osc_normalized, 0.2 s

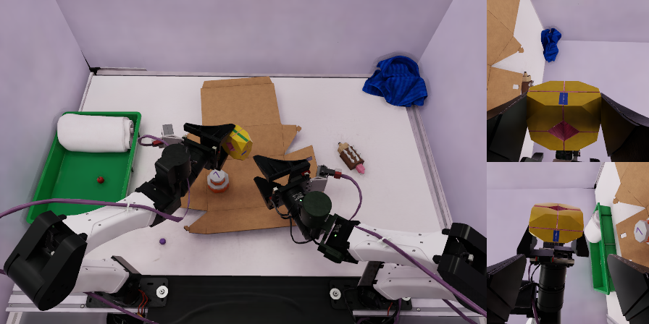R 245 -28 213, 90 43 -4, -3 -3 -100, 92. L 334 55 223, 91 -40 -11, 8 -10 99, 72. Camera -178 9 943, 52 1 -85, 1 -100 0

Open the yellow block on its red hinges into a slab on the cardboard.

[-0.001, 0.005, 0.001, 0.000, -0.003, -0.017, -1.00, 0.003, -0.034, 0.012, -0.027, -0.024, 0.005, 0.34]
